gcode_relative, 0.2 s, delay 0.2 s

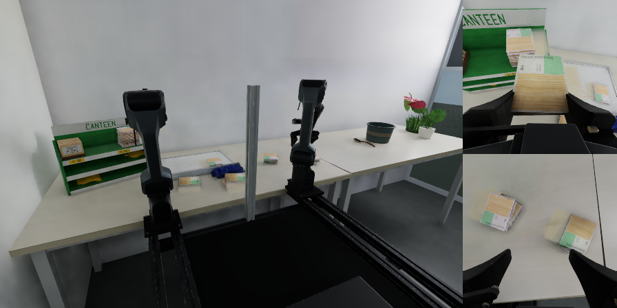R 248 -491 125, 32 0 -95, -11 -99 -3, 99. L 330 303 265, 71 9 -70, 12 -99 0, 70. Camera -714 328 519, 86 -36 -36, -38 -93 1

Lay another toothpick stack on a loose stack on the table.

T1 G91 G1 X0.5 Y-17.4 Z-0.9 A-0.1 B0.3 C-4.3 S99.8
T2 G91 G1 X0.5 Y1.2 Z-0.2 A0.0 B-0.1 C0.5 S59.1
